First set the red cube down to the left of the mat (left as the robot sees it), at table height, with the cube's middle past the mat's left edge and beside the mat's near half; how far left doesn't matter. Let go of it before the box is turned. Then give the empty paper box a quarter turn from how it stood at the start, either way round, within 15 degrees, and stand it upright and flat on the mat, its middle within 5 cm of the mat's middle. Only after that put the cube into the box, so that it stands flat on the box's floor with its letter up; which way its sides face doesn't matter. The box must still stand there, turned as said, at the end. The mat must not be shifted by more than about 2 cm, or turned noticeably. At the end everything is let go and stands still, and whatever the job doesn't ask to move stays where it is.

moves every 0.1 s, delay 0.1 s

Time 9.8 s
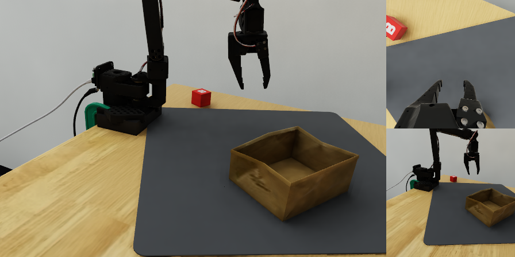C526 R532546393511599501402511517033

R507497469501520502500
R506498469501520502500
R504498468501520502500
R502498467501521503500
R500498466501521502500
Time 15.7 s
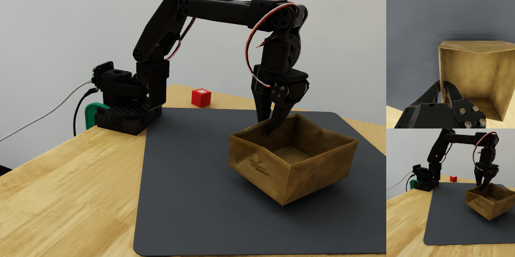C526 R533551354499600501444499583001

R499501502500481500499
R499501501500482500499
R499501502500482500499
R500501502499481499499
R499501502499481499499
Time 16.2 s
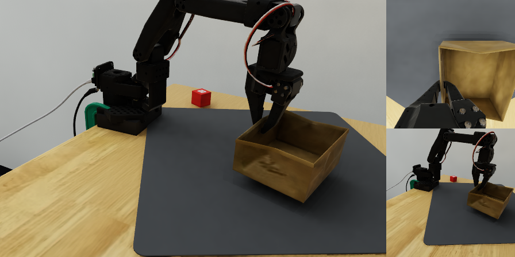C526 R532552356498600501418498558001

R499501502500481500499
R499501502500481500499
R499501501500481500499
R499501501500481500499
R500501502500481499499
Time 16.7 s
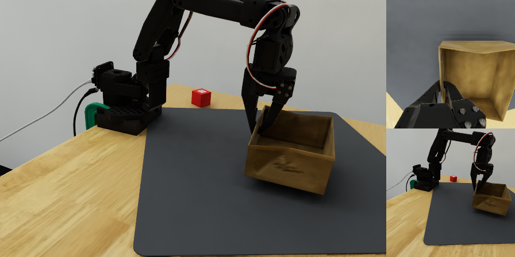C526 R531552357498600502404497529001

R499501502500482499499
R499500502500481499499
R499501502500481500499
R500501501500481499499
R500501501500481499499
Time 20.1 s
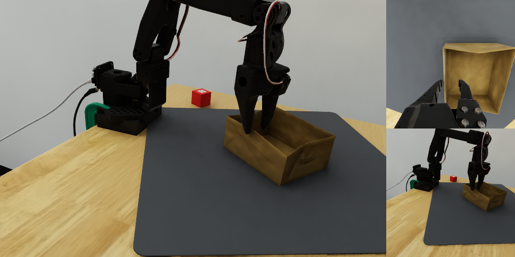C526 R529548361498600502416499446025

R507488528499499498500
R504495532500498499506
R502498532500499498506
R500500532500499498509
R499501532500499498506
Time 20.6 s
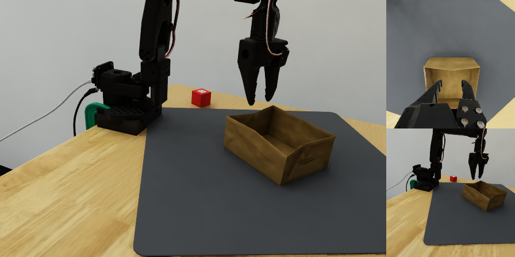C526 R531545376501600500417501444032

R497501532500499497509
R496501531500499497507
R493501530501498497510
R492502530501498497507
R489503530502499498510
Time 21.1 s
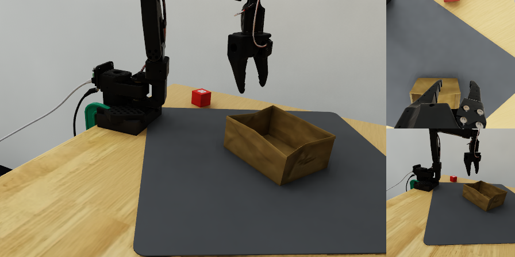C526 R529546391506600500419505442043

R487503529502498498507
R485503528502498497506
R484504526503498498500
R481505524503498498500
R480505523503498498500
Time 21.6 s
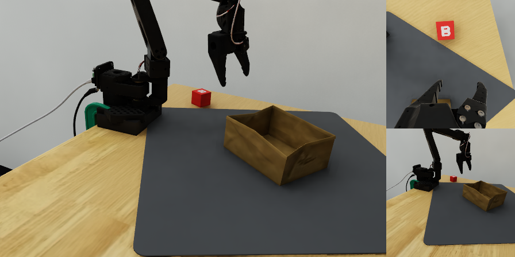C526 R522548405510599503422510439053

R487503513
R489502510502499499500
R486503512503499499500
R486504511
R491502507
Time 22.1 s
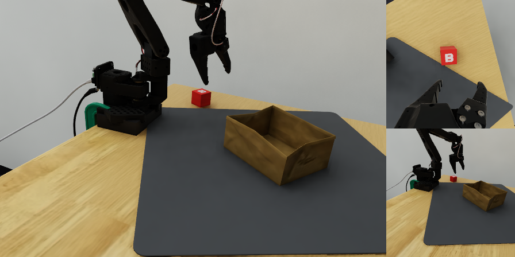C526 R514551413511599508424513436053

R493502506502500499500
R492503505
R492503504501500500500
R494502504501500500500
R494502504502500500500
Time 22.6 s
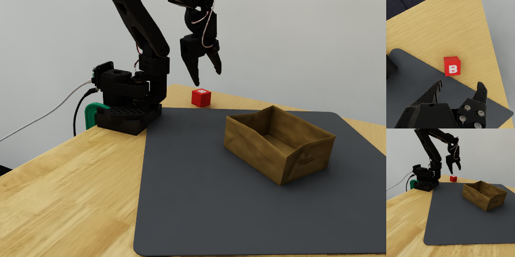C526 R510552415511599509425514436053

R494502504
R495501504
R497500503
hold
hold
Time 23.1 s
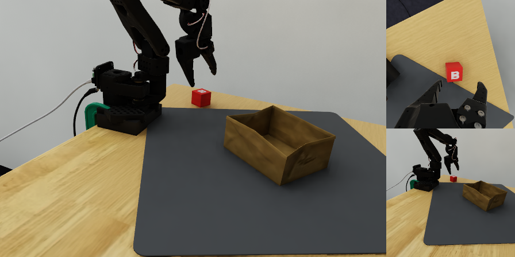C526 R508553416511599511425515436053

hold
R501509502
R502518502
R501522501
R500522500
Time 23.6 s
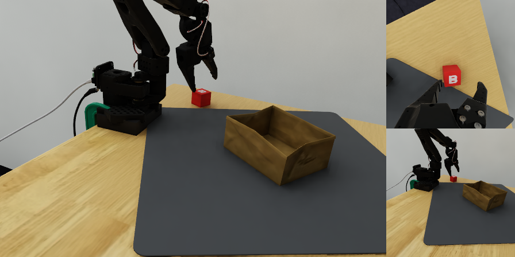C526 R509558418513598513425519436053

R500516500499499501500
R499511499
R500505499499500501460
R499502499499500501460
R500501499499500501460
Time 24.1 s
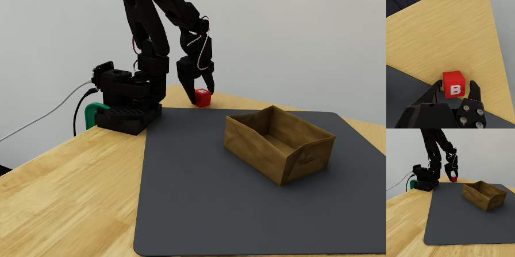C526 R510563418513598512425518436037

R499501499499500501469
R499500499499500501469
R500500499499500501469
R499490499
R499479500500500500490
R501470501502500498490
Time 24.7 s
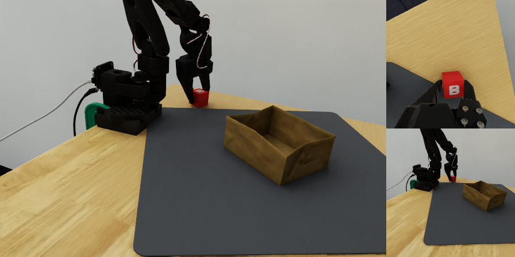C526 R508561417510599510425514436031

R501467501502500498490
R501480501
R501493501
hold
hold
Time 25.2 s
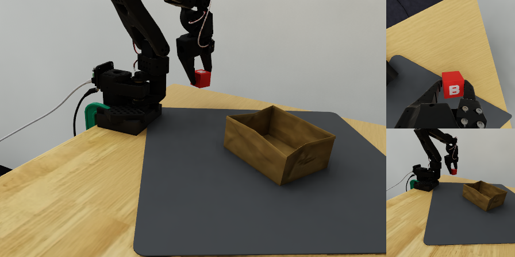C526 R509552417511599511425516436031

R509494497500506499490
R517489494500511499490
R524488490501516499490
R526491486500518500490
R526493483500519500490
R525493480500519500490
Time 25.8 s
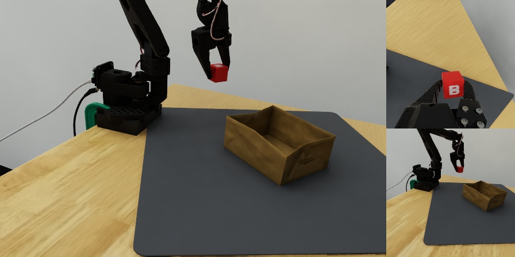C526 R518547413515598510413518454031

R523493478500518500490
R522494477500518501490
R520495475500518501490
R519495474500517500490
R517497472500517500490
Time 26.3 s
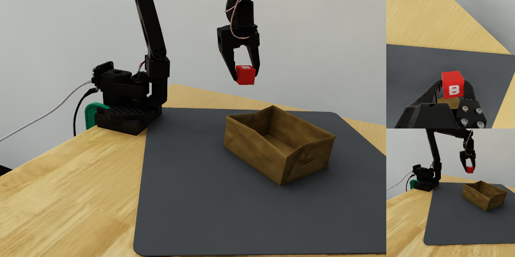C526 R530544402517598504403518484031

R515497471500517500490
R513497470500516500490
R512498470500516500490
R509498469500516500490
R508498468500516500490
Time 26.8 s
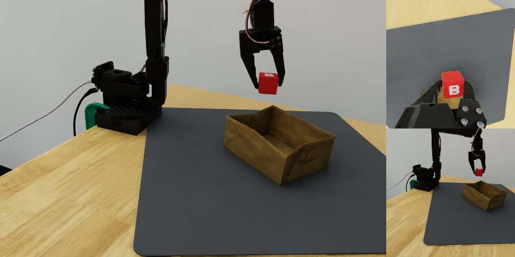C526 R537544387518598499402518512031

R506499468500515500490
R503500469500514500490
R501499480500509500490
R500500483500508501490
R500500481500509500490
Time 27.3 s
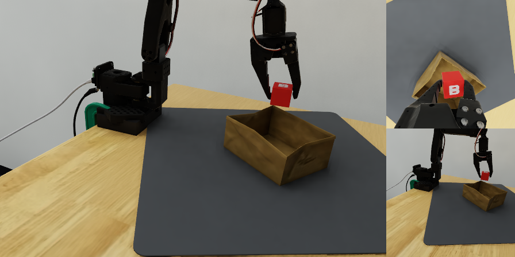C526 R540544373517598495407517534031

R499500480500509500490
R499500486500506500490
R498501489500505500490
R498501490500505500490
R499501490500504500490
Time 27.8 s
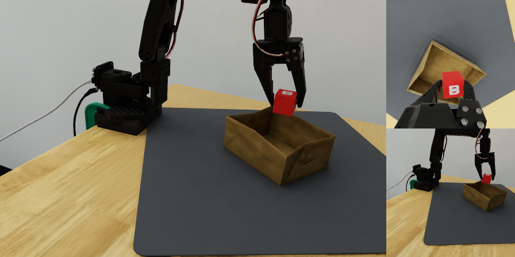C526 R540544367516599494411517543031

R499502491500504500490
R499501491500504500490
R499501490500504500490
R499500491500504499490
R499500495
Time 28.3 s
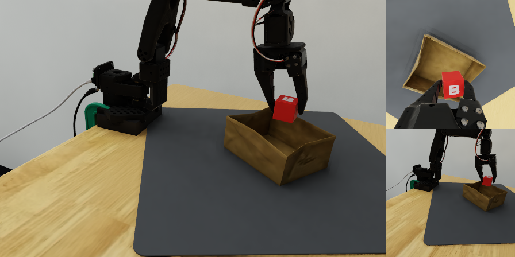C526 R539545364515599493414516548031

R500500498
hold
hold
R500499498
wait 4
R501510500
R502519501
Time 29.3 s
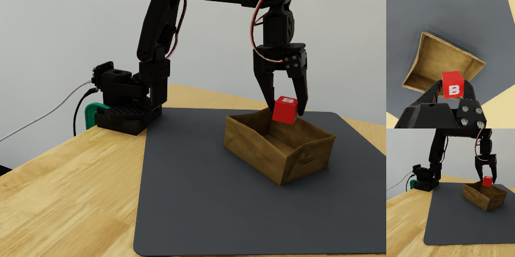C526 R540546362517598492415519549031

R499526502
R499524502
R499520502501499501490
R499510502
R499508503
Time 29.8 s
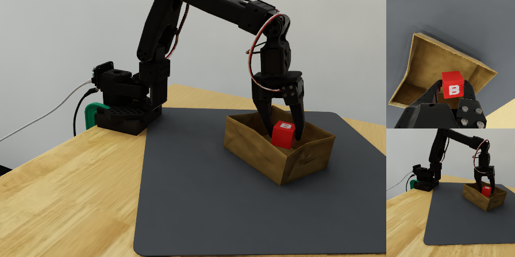C526 R540555362516598493414517549031

R500510502
R499511502
R499509502
R499509502
R499506502
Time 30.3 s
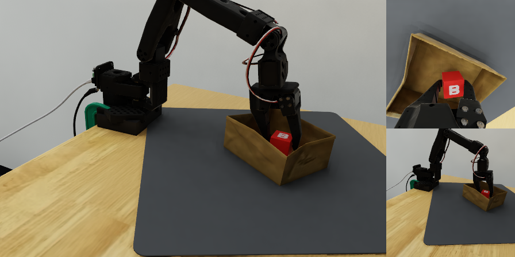C526 R540559362516598492414518549031

R499506502
R500507502
R499507502
R500503502500499501514
R500502502500499501511
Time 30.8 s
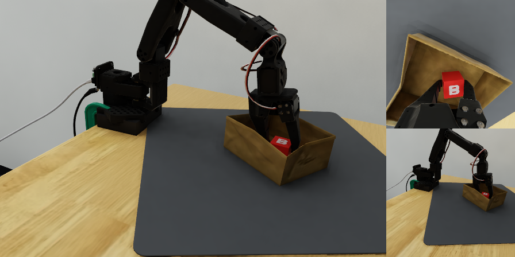C526 R540562362516598492414518549031

R499502502500499501509
R500501502
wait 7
R498490500
R497480501
R493474504499500498500
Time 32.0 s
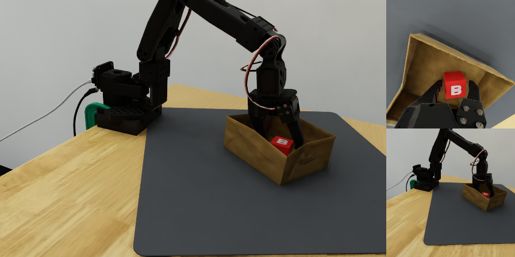C526 R539561363514599493414516549040

R490472505498500496500
R485474508499500497500
R484475508499501497500
R483476508498500497500
R483476509498500496500
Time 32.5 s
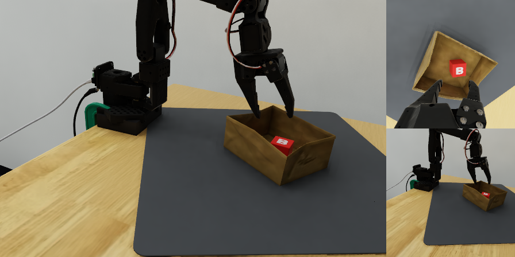C526 R533547365522597490416524548040

R482477509498500496500
R482477509498500495500
R484482508498500496519
R487488506499500498519
R493494503500500500513
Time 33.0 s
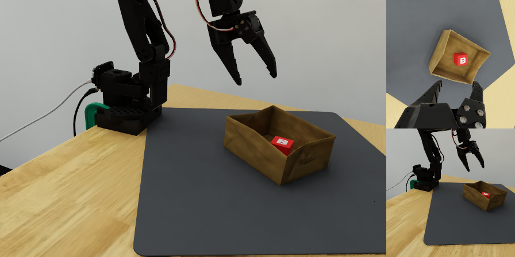C526 R525535369530594486418533547056

R498498501
hold
hold
hold
hold
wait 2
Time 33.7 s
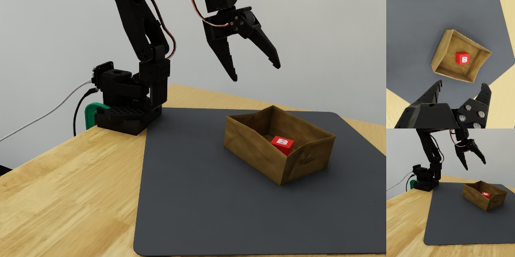C526 R524535370529595486418533547059

hold
hold
hold
hold
hold
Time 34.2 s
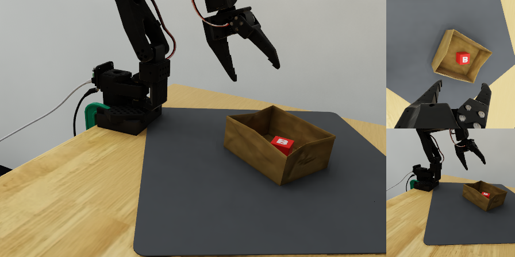C526 R524535370529595486418532547059

hold
hold
hold
hold
hold
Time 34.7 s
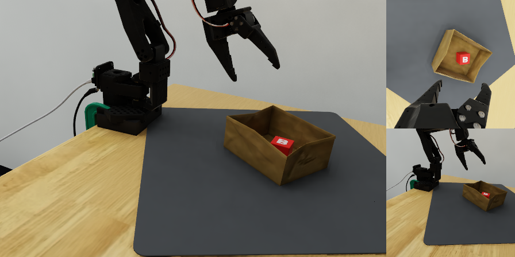C526 R524535370529595486418532547059

hold
hold
hold
hold
hold
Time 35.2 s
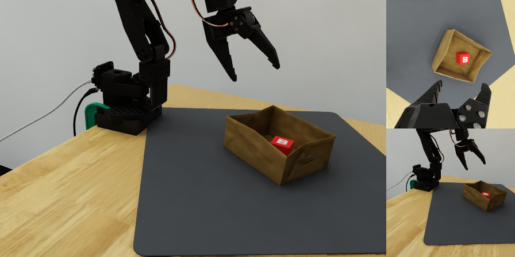C526 R524535370529595486418532547059

done
